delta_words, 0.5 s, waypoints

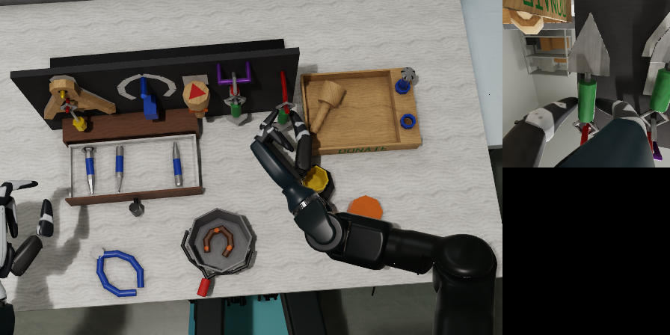R 59 1093 450, 11 -3 99, -99 0 11, 15, tips -7 75 198, 0 110 196, -12 80 139, -35 88 135, -57 99 133. L -326 989 272, 67 35 66, -40 -58 71, 24, tips -16 84 185, -7 162 173, 5 111 123, 28 117 119, 51 127 115. Camera 1231, 0 95 30, 100 0 0

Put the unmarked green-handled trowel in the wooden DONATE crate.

R up 9 near 6 tipaway 0 close 15r500500500 L left 1 tipaway 0 open 5t500501500i500499500
